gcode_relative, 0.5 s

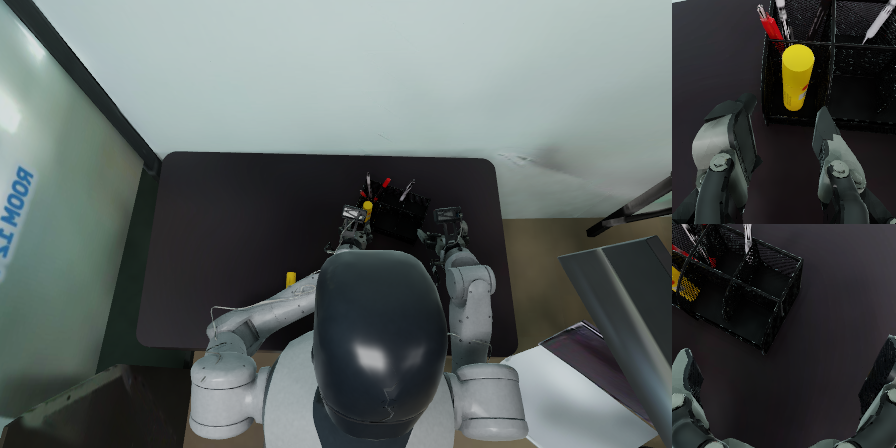R 453 -247 196, 80 13 -59, 15 -99 -1, 121. L 491 -17 134, 85 -19 -48, -22 -97 0, 39. Camera 29 35 1310, 36 2 -93, 3 -100 -1

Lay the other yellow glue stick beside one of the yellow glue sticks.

T2 G91 G1 X20.7 Y-15.4 Z-3.3 A0.0 B-2.9 C-0.2 S38.8
